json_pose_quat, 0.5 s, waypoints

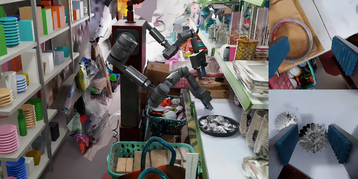R 471 -123 53, 50 29 -81, 50 -86 0, 42. L 447 138 162, 29 -3 -96, -42 -90 -10, 61. Base. Camera 249 -1894 792, -12 93 -34, 99 13 0
{"right": {"position": [0.471, -0.123, 0.053], "rotation": [0.080, -0.919, -0.249, -0.296], "gripper": 0.042}, "left": {"position": [0.447, 0.138, 0.162], "rotation": [0.016, -0.964, 0.222, -0.145], "gripper": 0.061}, "base": [0.000, 0.000, 0.000]}

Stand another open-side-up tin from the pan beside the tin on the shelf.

{"right": {"position": [0.474, -0.122, 0.049], "rotation": [0.078, -0.919, -0.246, -0.298], "gripper": 0.039}, "left": {"rotation": [0.017, -0.964, 0.222, -0.145], "gripper": 0.062}}
